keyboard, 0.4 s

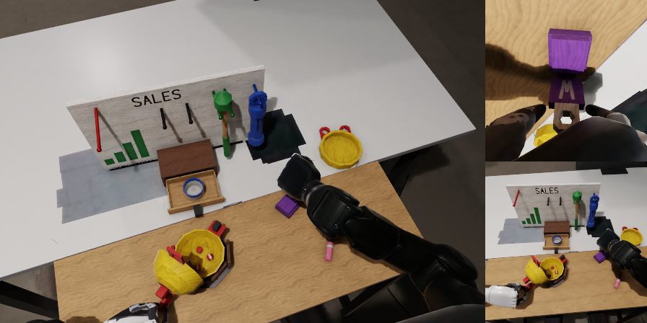R 134 809 406, 20 95 24, -79 1 61, 42, tips -31 79 171, -33 140 178, -32 98 117, -52 101 114, -69 103 109. L -158 808 142, 41 54 73, 87 -1 -49, 7, tips -7 95 171, -7 128 182, 6 98 122, 25 101 123, 44 103 122. Camera 862, 0 87 50, 100 0 0

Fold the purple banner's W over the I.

R> d3 r1 w2 x33 thumb 0 13 -3 index 1 -13 -4 L> x7
